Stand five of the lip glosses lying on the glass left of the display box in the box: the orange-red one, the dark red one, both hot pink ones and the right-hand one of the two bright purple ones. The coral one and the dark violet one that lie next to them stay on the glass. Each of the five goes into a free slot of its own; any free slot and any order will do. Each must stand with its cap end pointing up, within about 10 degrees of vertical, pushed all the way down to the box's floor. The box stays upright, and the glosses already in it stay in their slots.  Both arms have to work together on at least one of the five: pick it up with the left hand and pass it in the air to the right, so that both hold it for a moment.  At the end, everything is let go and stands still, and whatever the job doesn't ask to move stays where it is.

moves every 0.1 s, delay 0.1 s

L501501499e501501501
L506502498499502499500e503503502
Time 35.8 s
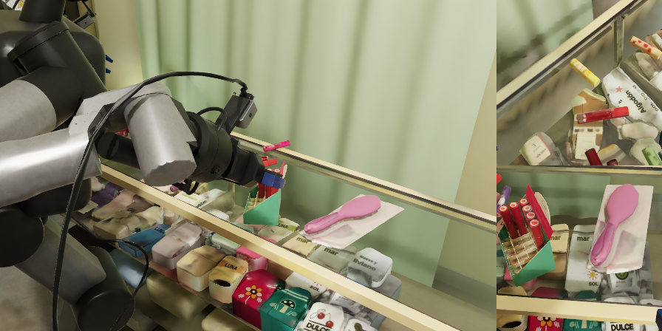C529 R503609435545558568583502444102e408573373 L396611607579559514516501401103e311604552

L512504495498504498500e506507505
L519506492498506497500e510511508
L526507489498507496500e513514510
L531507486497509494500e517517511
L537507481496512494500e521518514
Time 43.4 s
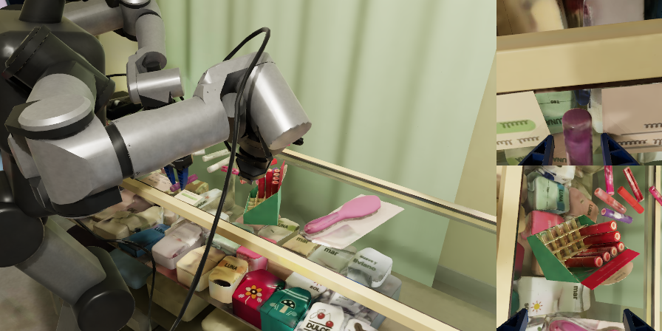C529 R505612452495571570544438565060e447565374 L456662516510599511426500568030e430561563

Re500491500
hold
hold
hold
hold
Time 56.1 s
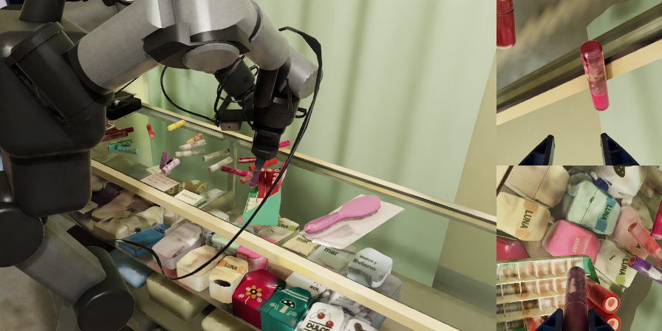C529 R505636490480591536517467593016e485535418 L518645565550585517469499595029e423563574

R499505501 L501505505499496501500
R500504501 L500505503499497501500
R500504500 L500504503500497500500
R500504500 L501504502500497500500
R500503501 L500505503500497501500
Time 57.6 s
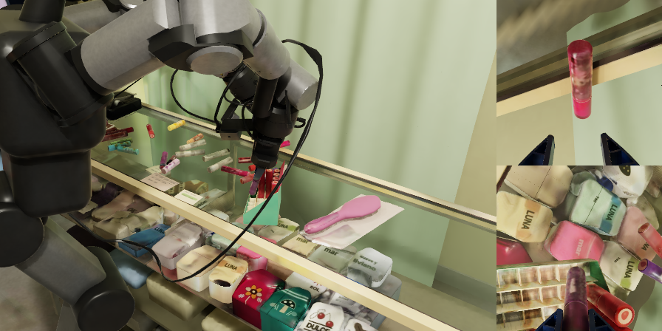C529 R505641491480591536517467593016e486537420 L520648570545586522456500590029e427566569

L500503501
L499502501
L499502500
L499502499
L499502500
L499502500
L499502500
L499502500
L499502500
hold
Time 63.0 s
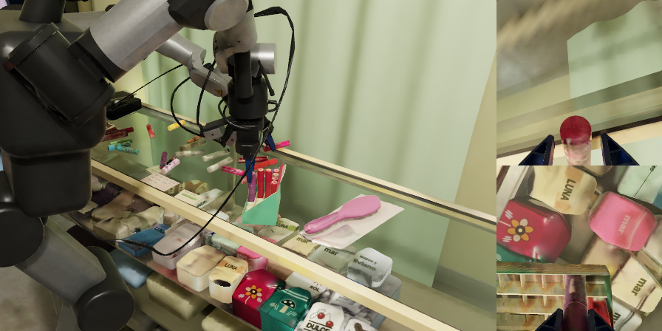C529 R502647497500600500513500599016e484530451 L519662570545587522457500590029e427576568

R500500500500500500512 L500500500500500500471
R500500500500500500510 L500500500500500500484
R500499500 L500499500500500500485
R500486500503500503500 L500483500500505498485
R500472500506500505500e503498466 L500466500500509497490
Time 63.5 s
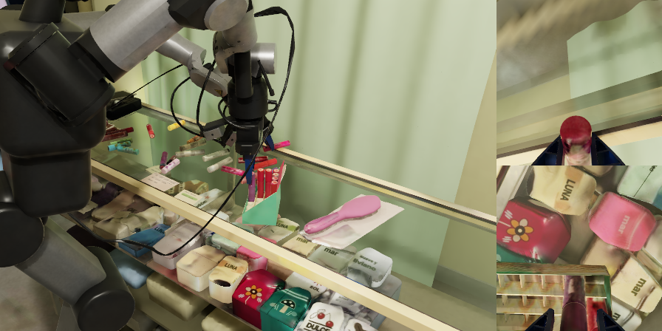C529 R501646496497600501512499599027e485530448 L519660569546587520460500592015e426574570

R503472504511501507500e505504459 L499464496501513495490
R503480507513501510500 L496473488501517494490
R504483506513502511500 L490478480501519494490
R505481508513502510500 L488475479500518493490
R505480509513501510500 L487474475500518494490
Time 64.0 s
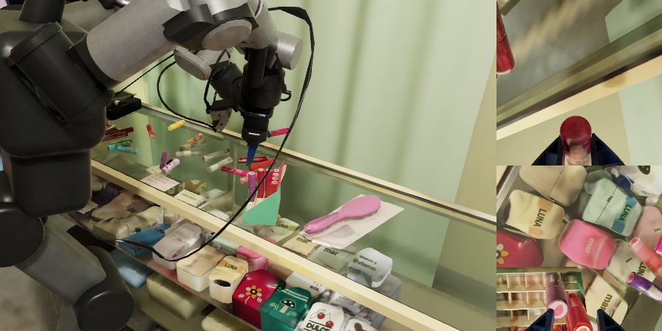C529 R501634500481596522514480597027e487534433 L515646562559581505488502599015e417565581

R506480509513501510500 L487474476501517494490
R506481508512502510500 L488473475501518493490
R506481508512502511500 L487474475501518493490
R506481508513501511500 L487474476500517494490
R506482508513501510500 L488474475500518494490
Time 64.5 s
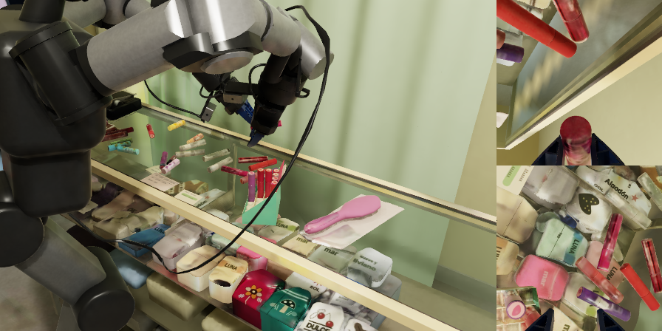C529 R502623505463582544520461590027e489540426 L508634548565574485521501598015e408558588

R506482507512501510500 L488473476500518493490
R505481507512501510500 L487475476501517494490
R505482508512501510500 L486475477501517494490
R505482508512501511500 L487474476500517494490
R505482508512501511500 L487474477500517494490
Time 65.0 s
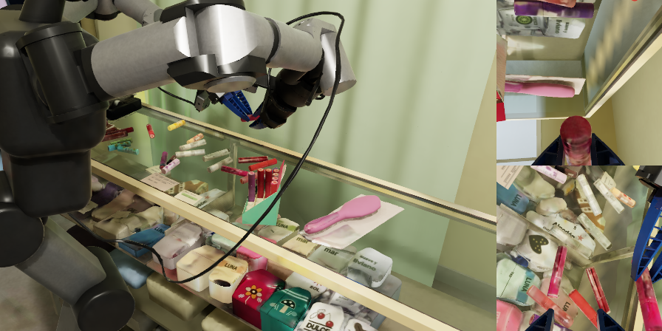C529 R504612510450561561529446579027e491548425 L501621535565567464552496585015e402554592

R505483507512501510500 L488473475500517494490
R503486508511501509500 L489479480499515495490
R501489508510501509500 L491482484499514495490
R496490510507500507500 L495483493499509496490
R493491511504500504500 L499481497499506498490
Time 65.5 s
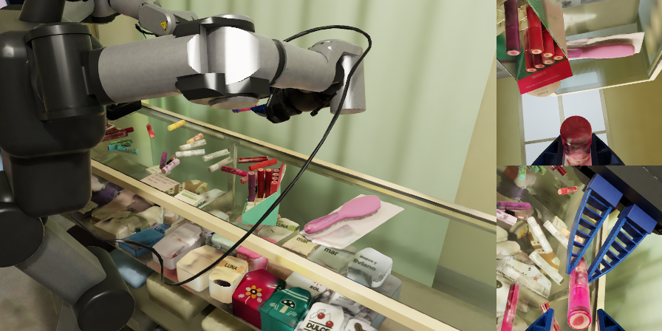C529 R504605515442540571540437567027e493554427 L496611525559561447573490568015e398556594

R491491511 L500483500
R491492510 L501485500
R495494506 L500492500
R498497502 L501495501
R501499499 L500498502
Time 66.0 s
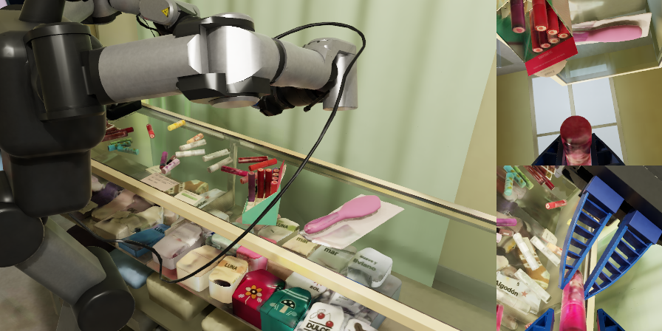C529 R501602519441537572540436566027e493554428 L496606524557561445574490566015e398556594

L500498502
L500498501
hold
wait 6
R500500500500500500472
R500501500500500500473
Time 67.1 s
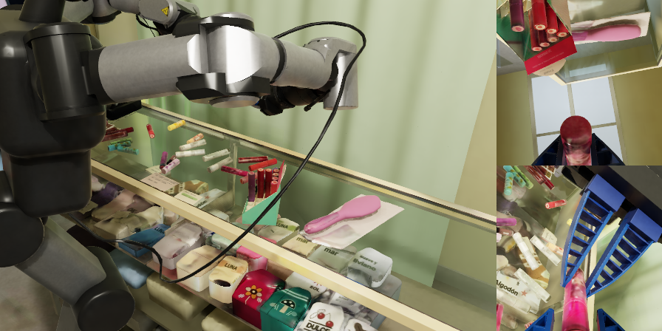C529 R501601519442538572540436566016e493554427 L496605525557561445574489566015e398556594

R500501500500500500484
R500500500500500500484
R500500500500500500484
hold
L500499500500500500515
R500499500 L500498500500500500515
R503496496 L498495503500500500512
R507494491 L495493505
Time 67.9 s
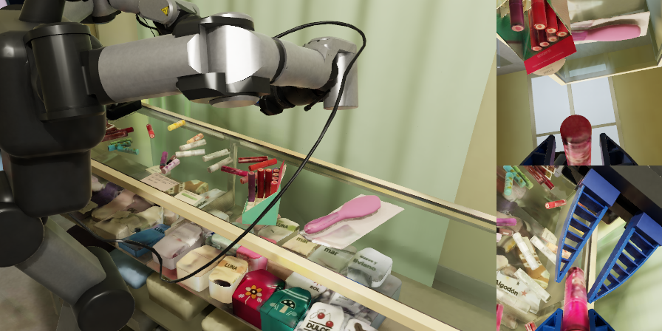C529 R501601518441538572540437566016e493553427 L495604525557561445574490566029e397556595

R510494489 L494491506
R509495490 L494492505
R506502490497501498490 L497500505501497502500
R504508489495501495490 L500509506501494504500
R501508490495500495490 L502511505502494504500
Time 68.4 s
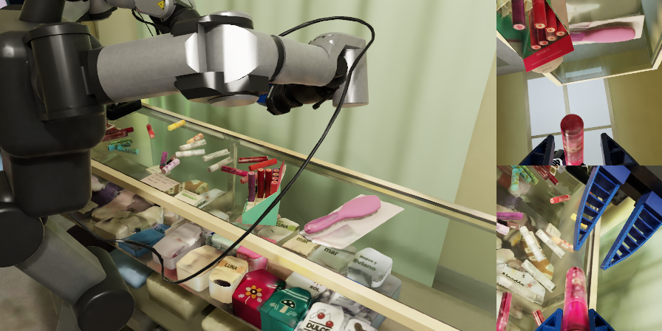C529 R505601512444542571538438568016e493552426 L493603528558563448571491570029e395554595

R500508490495500495490 L502512505502494505500
R501509489495500494490 L502512504502494505500
R501507490495500495490 L502512504501495504500
R501508491495501495490 L502512504501495504500
R501509490494501494490 L502513504501494505500
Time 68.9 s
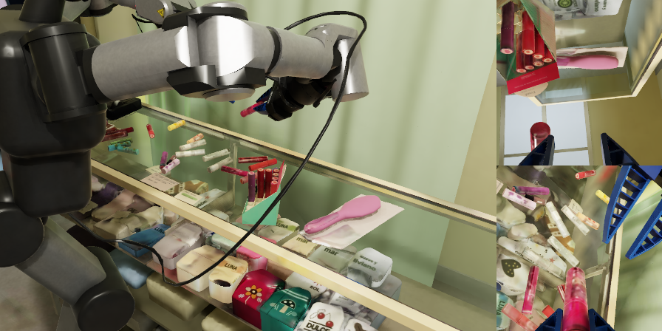C529 R506605507449554567533441574016e491548422 L494609531558569456563496577029e397550593

R500508490495500495490 L502511504502494505500
R500507491495500495490 L502511504502494505500
R501509490494500495490 L502512505502494505500
R500507491495500495490 L502512505502495505500
R501508490495500495490 L502512505502495505500
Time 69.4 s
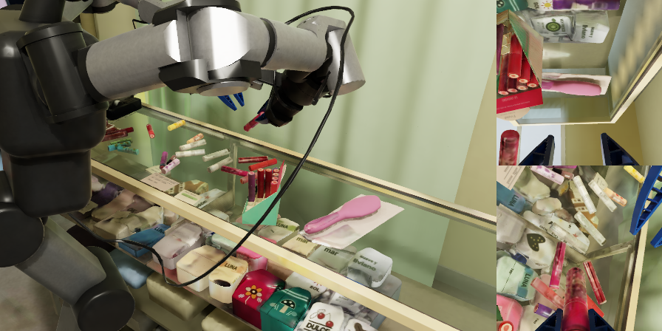C529 R507610501455566560528446580016e489545418 L495615534556575465554499584029e400548591

R501508489495500495490 L502512505501494505500
R501508491495500495490 L502512505501494504500
R500508491495500495490 L502512505502494504500
R500508490495500494490 L502513505502494505500
R500508490495501495490 L502512504502495505500
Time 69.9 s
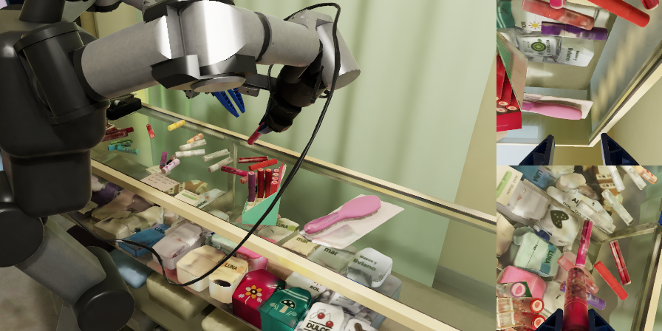C529 R508615496462576553524452585016e486542415 L496621537553580473544502590029e404547588

R500507491495500495490 L502512505501494505500
R501508490495500494490 L502512505501494505500
R501508491495500495490 L502512505502494505500
R500508491495500495490 L503512504502494505500
R500509491495500495490 L503512505502494505500
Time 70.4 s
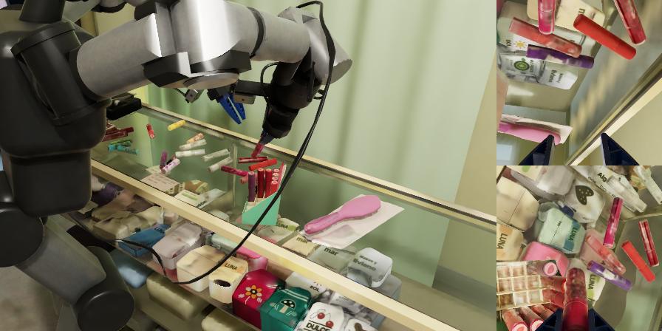C529 R509619490470584546520459589016e484540412 L498627540548586481533503594029e409547585

R499509491496500495490 L502512505501494505500
R500510492496500496490 L502512505501494505500
R500511493496500496490 L501513505501494505500
R500511494496500496490 L501512504501494505500
R499512496497500498490 L502512504502494505500
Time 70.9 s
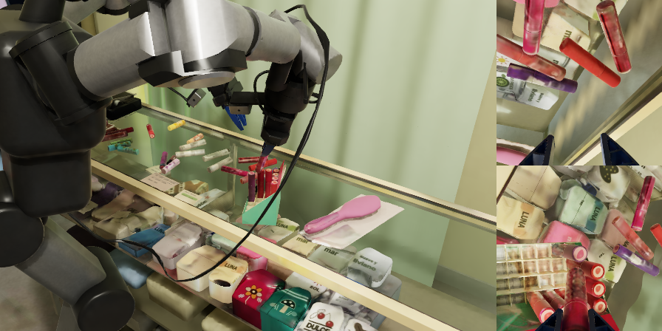C529 R509625486478589539518465592016e483539411 L498633543542590487521504598029e413549581

R499513497498500498490 L502513505502494505500
R499514497498500498490 L502512504501494505500e509511495
R498514498 L501511504501494505500e509512495
R498513499 L501511502500495504500
R498512500 L502510503501496504500
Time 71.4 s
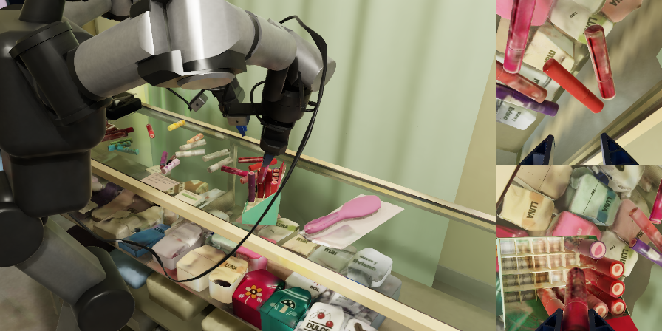C529 R510631485480591537517466592016e484540411 L499639546536593494510503599029e418552578

R498511500499499500490 L501510503501496504500
R498510500 L500509502500496503500
R498509500 L500509502500496503500
R498509501 L500509502501497503500
R498508501 L500508501501497503500
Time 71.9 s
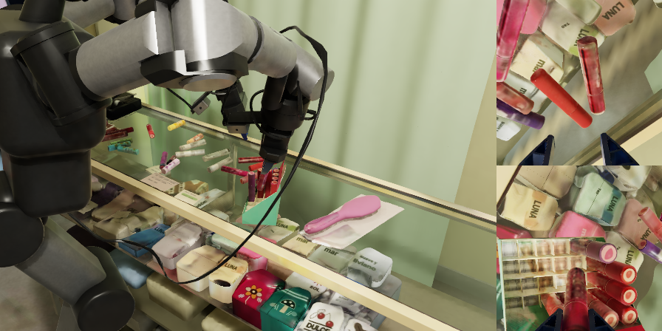C529 R509635485480591536517467593016e485541412 L500642547531595498503502600029e421554575

R499507500 L499507502500497503500
R499507500 L500506501500498503500
R499506500 L500505501
R499505501 L500505500500498502500
R499505501 L499505500
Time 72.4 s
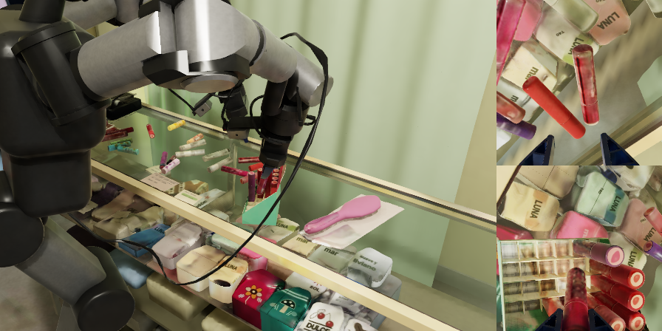C529 R509637485480591536517467593016e485542413 L501644549528596499499501600029e423556573

R499504501 L499505500500498502500
R499504500 L499505501
R499504500 L500505500500499501500
R499505500 L499505500500499502500
R499505501 L499505500500498502500
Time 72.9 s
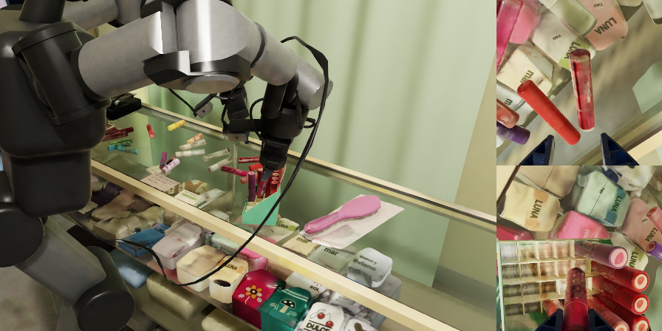C529 R509639485480591536517467593016e486542413 L501646549526597500496501600029e424557572

R499505501 L500505500
R499504501 L500505500501499502500
R499504500 L499505501501498502500
R499504500 L499504500e502508499
R499505500 L500504501500499501500e502508500
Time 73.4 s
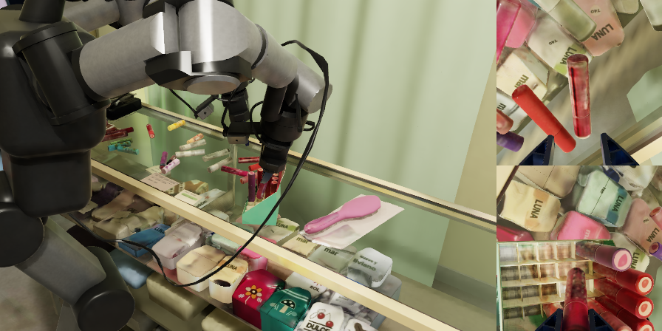C529 R509641486480591536517467593016e486543414 L501647550524597502493499600029e425558571

R499503501 L500504499
R499502501 L500502498
L499502498
L499501498
L499501498
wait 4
R499504500500501501490 L499505499
R498507500 L499508500
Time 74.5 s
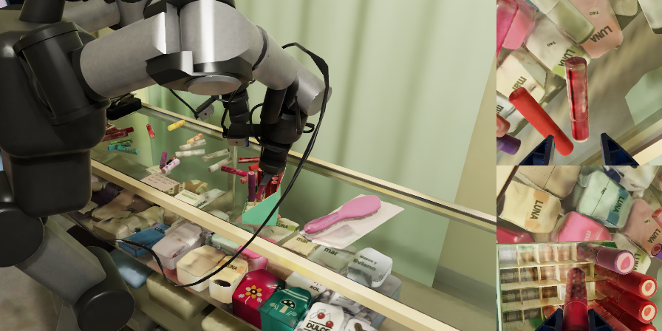C529 R509642486480591536517467593016e486543414 L501648550523597502492500600029e425560571

R499506499500501499490 L499507500
R500504499500501496490 L500505501
R498503499499501494490 L500505500
R495503500499501493490 L499507501
R493502501500501493490 L499508501
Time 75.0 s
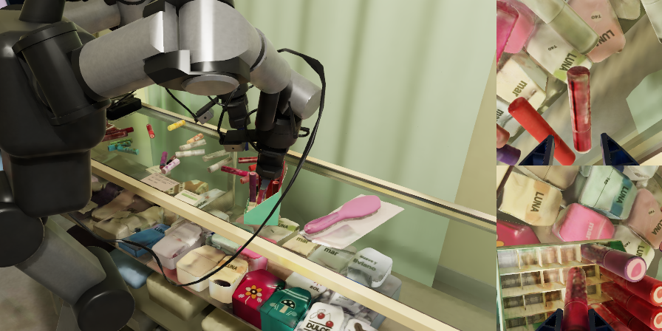C529 R508645486488593536517467593016e486542413 L500651550523597502492500600029e426561571

R493502501500501493490 L499508501500499501500
R494501499499500495490 L499508501
R494501497498499497490 L499507501
R497500500495500498490 L500507501
R498500503492500500490 L500506501
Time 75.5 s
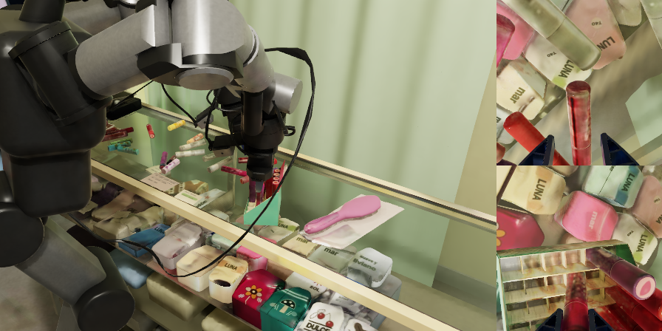C529 R506646485496595532516469594016e485539414 L500655549522598502492500600029e426563570

R499500506491499500490 L500506501
R501500506491499500490 L500506501
R500500506491499499490 L500507501
R500500506492500499490 L500507502
R500500506494499499490 L500506501
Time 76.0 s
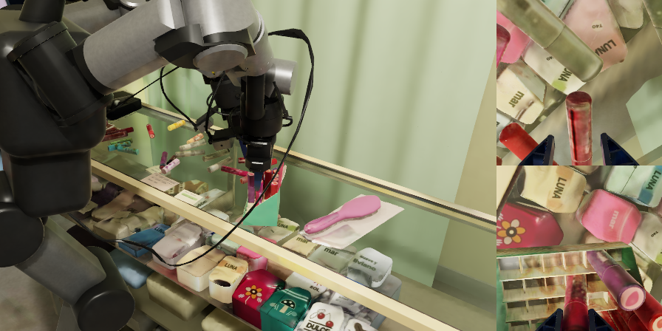C529 R506647487495598517515484598016e487537425 L500658550522598502492500600029e426565570

R501500505495499499490 L500505501
R500499506495500499490 L501505501e499508502
R500499506496500499490 L501505501e499508502
R500499505496500499490 L500505500
R501499504 L500503500
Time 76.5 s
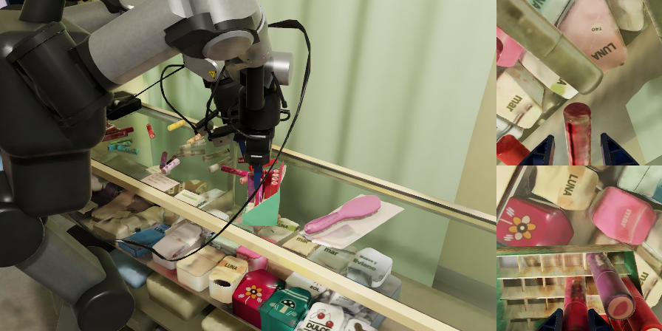C529 R506647489496600508515493599016e488536434 L499660550522598502492500600029e426567570

R501499504498499499490 L501502501
R500499504497500499490 L501503501
R500499504497500499490 L501504501
R500500504497500499490 L500504501
R500500505497500499490 L500503501
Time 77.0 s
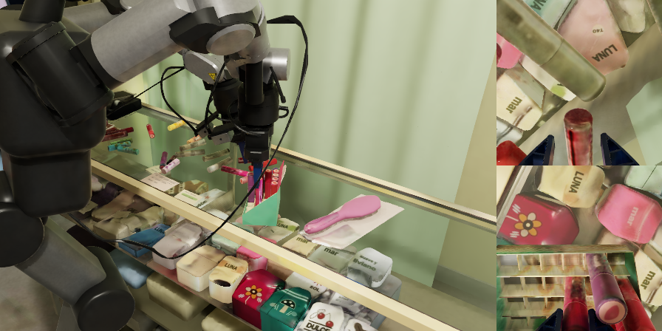C529 R506647490498600503515498599016e488535439 L500661550522598502491500600029e426568570

R500499504 L500503501
R501500503 L501503501
R500501502 L501502501
R500502502
R500502501
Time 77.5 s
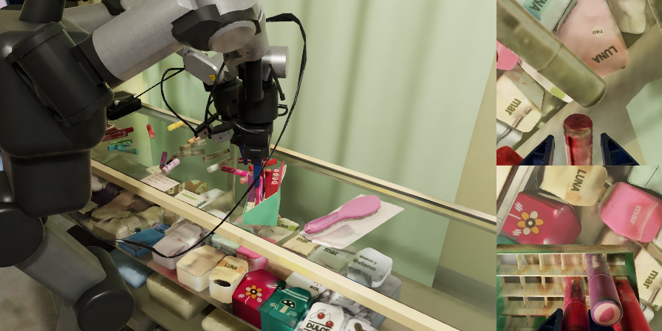C529 R506647491498600501515499599016e488535441 L500662550522598502492500600029e427569570

R500503501
R500503501
R500500500 L500500500
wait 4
R500500500500500500514 L500500500500500500471
R500500500500500500513 L501500500500500500471
R500500500500500500510 L500499500500500500485
L500499500500500500486
R500486500503500502500 L500482500499504498486
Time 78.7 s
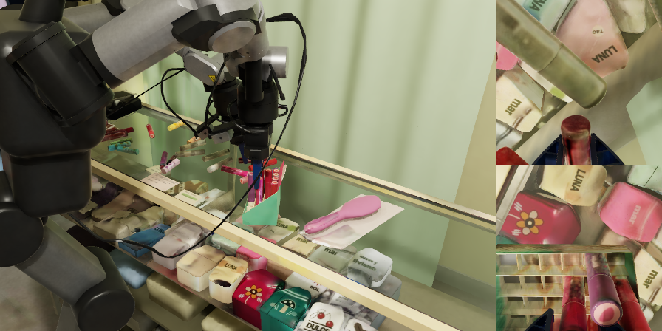C529 R506647491498600501515499599027e488535439 L500662549522598502492500600015e426568571

R500472501506500504500 L501466501499508495490
R501472504511500505500 L502466496498512492490
R500479506514500506500 L501476488497516491490
R499483505514501507500 L498481482497516491490
R499484506513501508500 L498480479497516490490
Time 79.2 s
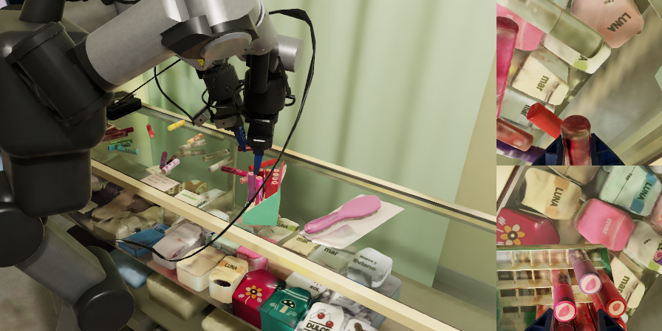C529 R505636493487597519515483597027e487535427 L499649545534594492515503599015e420562578

R500484506513501508500 L498480477497517490490
R500484505513501507500 L498480478498516491490
R499484505513501507500 L497481477498516491490
R499484505513501508500 L498481476497516490490
R500485505513501508500 L498481478497516491490
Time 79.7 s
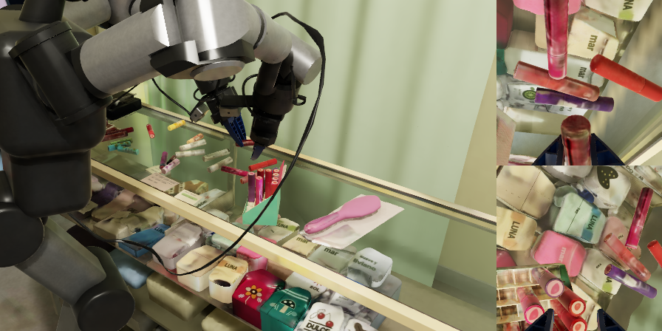C529 R504628496474587542519462591027e486540416 L498640532544586475545502589015e414560584

R500485505513501507500 L498481478497516491490
R500484504513501507500 L498480477496515491490
R500484504513501508500 L497481477497515491490
R500485504513501508500 L497481477497516491490
R500485504513501508500 L498481477497516491490
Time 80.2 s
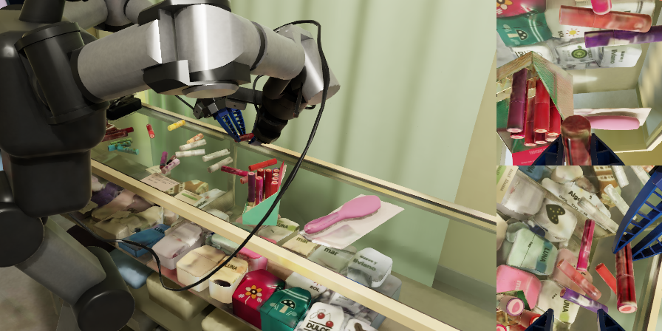C529 R503619500463570562526444579027e485544411 L496630520548577457570496571015e410561587

R499487505511501507500 L499483482497514492490
R498490505510501506500 L499484486497513492490
R495490508508500504500 L499482493497509495490
R494491510504500503500 L500480497498505497490
R493490512 L502480500
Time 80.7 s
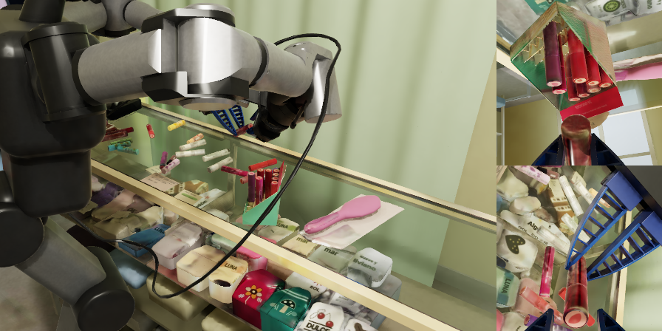C529 R501613504458555572532435569027e486547409 L495621513546569444583490555015e409564589

R492490512 L501482501
R495493507 L501488502
R498497503 L501495501
hold
hold
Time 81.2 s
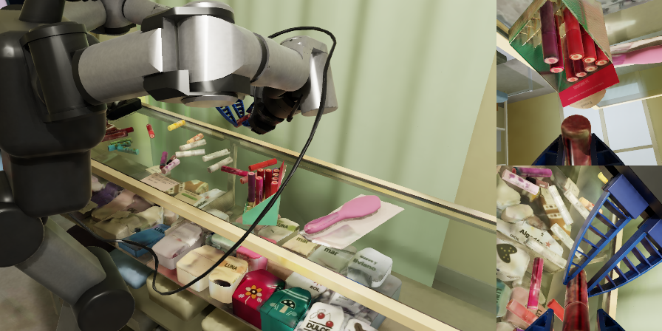C529 R499611507458555572532435569027e486547410 L495617513546569444583489555015e409563589

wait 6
R500499500500500500472
R500499500500500500472
R500499500501500500484
R500500500501500500484
R500500500500501500484
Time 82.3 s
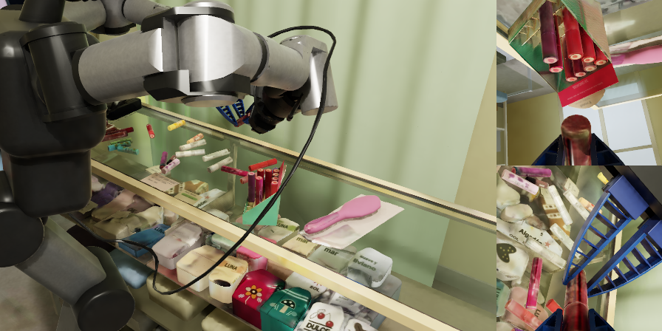C529 R500611507458555572532434568016e486546410 L495617513546569444583489555015e408563589

hold
R500499500 L500498500500500500515
R500498500 L500498500500500500515
R505491491 L496491505500500500512
R510486482 L492485510
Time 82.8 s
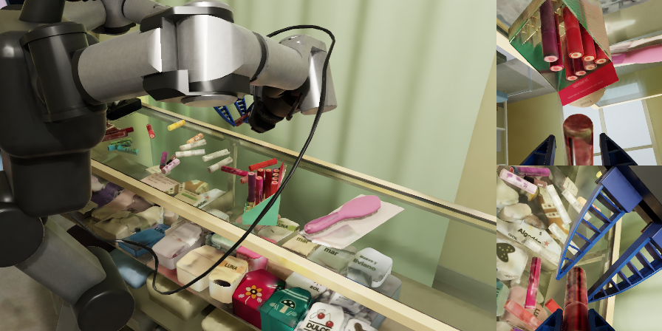C529 R500609506458555572532435569016e485546409 L494616514546569444583490555029e408562589

R510494483497500498490 L495493511501498502500
R504505487495500496490 L498506508503496504500
R500509489494500497490 L499512506504495504500
R500509489494501497490 L498513505503496504500
R500509489494500496490 L498513505503496504500
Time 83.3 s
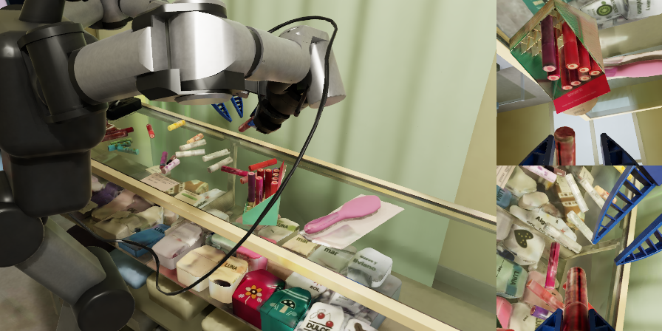C529 R502611499461563567529439574016e483544407 L493616518545574450579493560029e407559590

R499509489494500496490 L498513506503496504500
R499509490494500496490 L498512505504497505500
R499509489493500496490 L498514506504496505500
R500508489494500496490 L499512506503496504500
R500508490494500496490 L498513506503496504500
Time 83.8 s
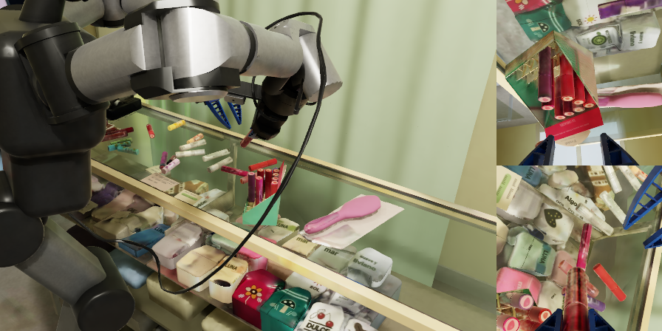C529 R503616493466573559525446581016e481543405 L492623521543580457575496566029e408557588

R500510489493501496490 L498513506503496505500
R499509490494500497490 L498512506503496505500
R499508489494500497490 L499512506503496504500
R499509488493500496490 L499513506504496504500
R498509490494500496490 L498513506504496505500
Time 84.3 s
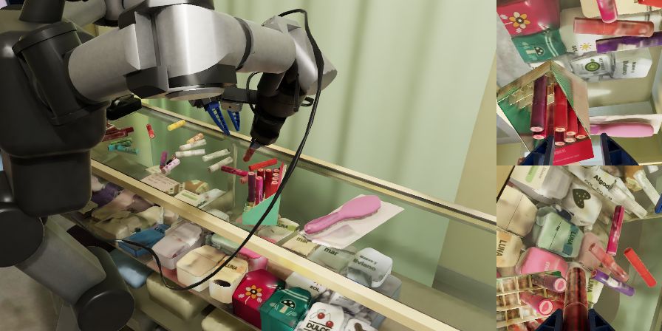C529 R503620487473583549522455587016e480541404 L491629524539585465569498572029e411557586

R498510491495500497490 L498512506503496505500
R499511490495500497490 L499513507503496504500
R499511491495500497490 L499513507504496504500
R499511492495500497490 L498513506504496505500
R499512493495500497490 L499512506503496505500
